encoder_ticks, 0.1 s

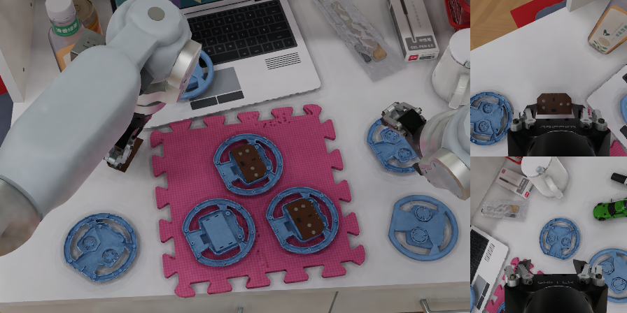R joints -5 37 -51 99 149 19 57, 578 -246 100, 51 1 -86, -74 -50 -44, 74. L joints -2 -74 49 -49 -148 -6 -82, 646 152 55, 12 22 -97, 86 -51 -1, 61. Camera 86 59 1007, 48 -6 -87, -13 -99 0
1990,2471,1472,3175,3744,2267,2691,74,2029,1205,2606,1495,361,1977,1110,61

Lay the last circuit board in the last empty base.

2035,2567,1442,3098,3711,2319,2809,75,2032,1244,2619,1406,368,2038,1122,50
